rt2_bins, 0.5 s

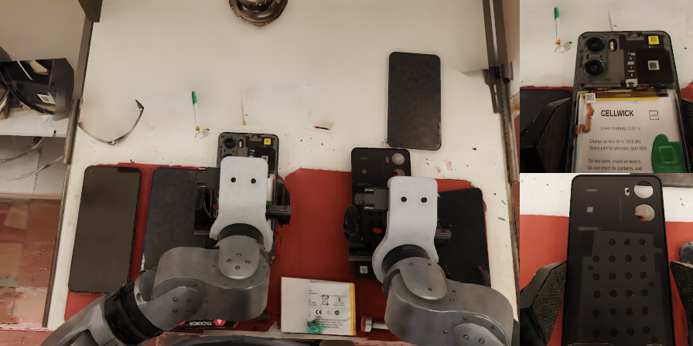R 257 -143 31, 69 2 -72, 2 -100 -2, 74. L 285 24 37, 76 1 -64, 0 -100 -2, 74. Camera 97 -1 676, 30 1 -95, 4 -100 0

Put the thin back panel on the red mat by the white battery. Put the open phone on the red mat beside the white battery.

0 119 128 126 128 128 128 45 116 127 126 128 128 128 64
